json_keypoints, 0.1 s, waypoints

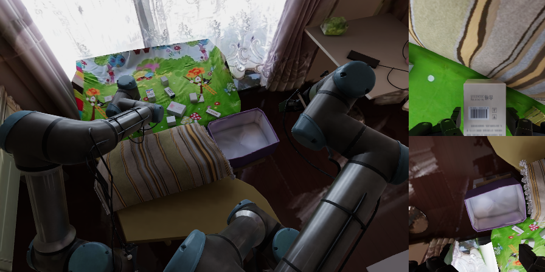R 378 -366 557, 48 -1 -88, 0 100 -1, 88. L 649 240 159, -1 0 -100, -66 75 0, 63. Camera -129 -37 1179, 57 -3 -82, -6 -100 -1
{"right": {"points": [320.2, -365.1, 662.5, 377.7, -419.8, 557.7, 378.2, -312.3, 557.0]}, "left": {"points": [649.1, 240.3, 278.7, 621.3, 271.0, 158.7, 675.7, 208.9, 158.6]}}

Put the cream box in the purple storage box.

{"left": {"points": [648.4, 240.3, 276.7, 627.6, 264.3, 156.6, 669.6, 215.9, 156.8]}}
